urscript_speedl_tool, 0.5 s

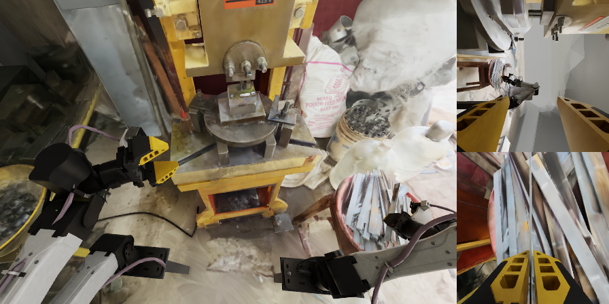R 561 744 182, -4 85 53, 74 38 -56, 3. L -151 349 230, 94 -1 33, 0 -100 -1, 70. Camera 1353, -4 82 56, 100 4 0

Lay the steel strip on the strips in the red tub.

speedl(in_tool([-0.007, 0.010, 0.020, -0.01, 0.01, 0.00]), a=5) # right
rq_move(254) # right
speedl(in_tool([0.000, 0.000, 0.000, 0.00, 0.00, 0.00]), a=5) # left
rq_move(65) # left
